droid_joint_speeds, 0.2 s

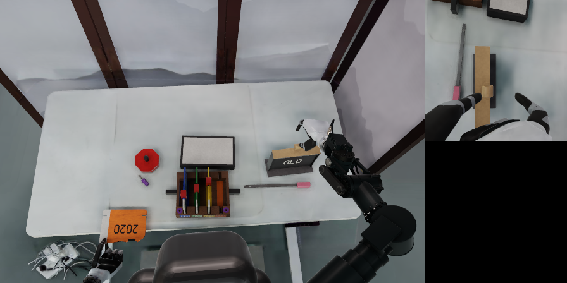R joints 87 -52 -15 72 -55 8 -10, 528 -325 203, 4 35 -94, 99 11 8, 45, tips -32 124 186, -37 183 193, -34 130 137, -57 132 135, -75 133 133. L joints 13 60 -27 -114 -67 -12 -26, 226 323 44, 99 16 0, 0 0 -100, 5, tips 45 135 179, 51 158 186, 48 129 136, 70 131 131, 89 132 128. Camera 1 -12 1275, 43 -2 -90, -1 -100 2

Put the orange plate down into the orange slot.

[0.00, 0.00, 0.00, 0.00, 0.00, 0.00, 0.00, 0.45, 0.000, 0.000, 0.000, 0.000, 0.000, 0.000, 0.000, 0.000, 0.000, 0.000, 0.000, 0.000, 0.000, 0.000, 0.000, -0.02, 0.00, -0.01, -0.02, -0.01, 0.02, -0.01, 1.00, 0.000, 0.000, 0.000, 0.000, 0.000, 0.000, 0.000, 0.000, 0.000, 0.000, 0.000, 0.000, 0.000, 0.000, 0.000]
